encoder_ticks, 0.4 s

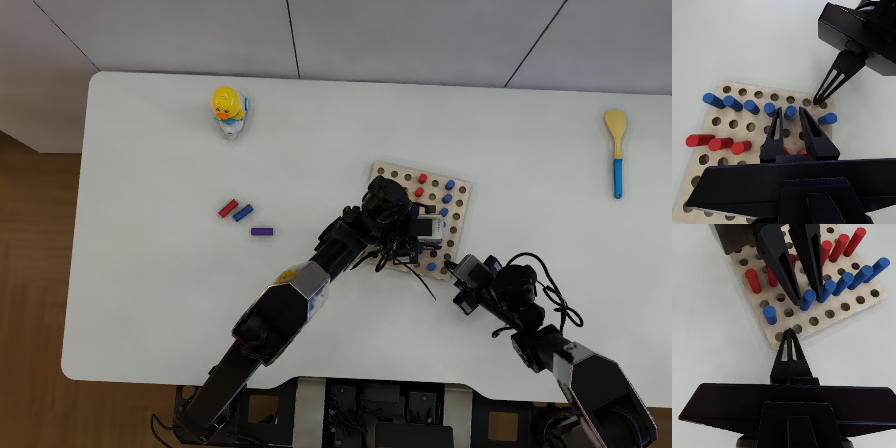R joints 30 105 -28 -37 19 -16, 294 -99 27, 47 62 -62, 81 -59 2, 0. L joints -38 131 -87 6 -40 35, 341 -66 43, 1 -80 -60, -100 -3 1, 24. Camera 177 103 1302, 14 1 -99, 7 -100 0
2393,3245,1730,1633,2259,1870,0,1617,3534,1052,2119,1596,2445,24

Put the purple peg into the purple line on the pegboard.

2393,3254,1733,1636,2262,1870,0,1616,3521,1047,2124,1592,2448,17
